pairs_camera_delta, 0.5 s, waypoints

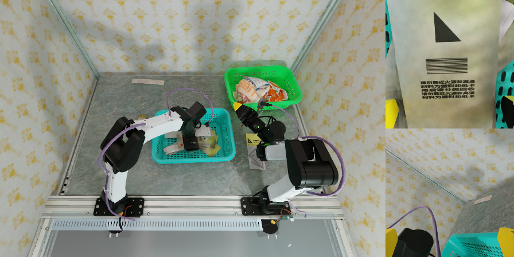R 185 -91 793, -67 -72 20, 30 -1 95, 93. L 1 48 914, 19 38 91, 13 91 -41, 89. Camera 855, 0 -50 -87

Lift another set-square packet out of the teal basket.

R: position x=+0 y=+0 z=+0 rotation rx=-0.2 ry=+0.0 rz=+0.0 grip=-1 | L: position x=+1 y=-1 z=-2 grip=-21
